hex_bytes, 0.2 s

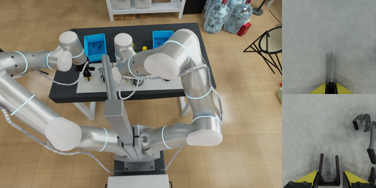R -141 976 619, -13 99 0, 99 13 3, 26. L -418 986 651, 0 100 0, 100 0 3, 6. Camera 1000, -2 89 45, 100 2 0

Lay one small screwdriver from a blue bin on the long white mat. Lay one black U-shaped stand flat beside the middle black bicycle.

801804808800800800FFF8057FD7FE8018077FCFFF
